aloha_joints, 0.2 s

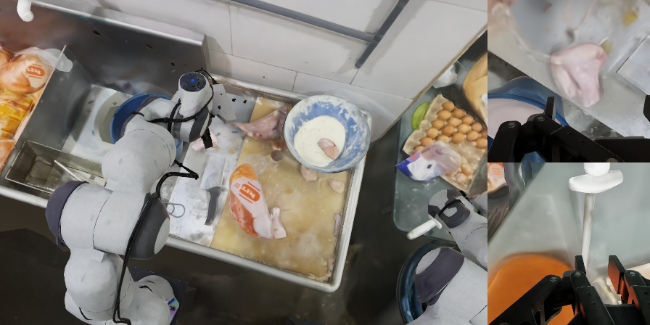R joints -19 35 -11 -116 6 165 13, 564 -642 275, 18 -19 -97, 73 68 0, 29. L joints -4 19 3 -122 0 139 -128, 567 293 348, -2 2 -100, -81 -59 1, 88. Camera 154 30 1518, 29 8 -95, 27 -96 0
[-0.068, 0.332, 0.051, -2.124, -0.004, 2.421, -2.232, 1.00, -0.335, 0.610, -0.191, -2.029, 0.107, 2.885, 0.219, 0.33]

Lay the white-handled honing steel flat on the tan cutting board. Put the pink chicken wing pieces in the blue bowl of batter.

[-0.053, 0.375, 0.041, -2.093, -0.025, 2.461, -2.192, 1.00, -0.335, 0.610, -0.191, -2.030, 0.107, 2.886, 0.219, 0.34]
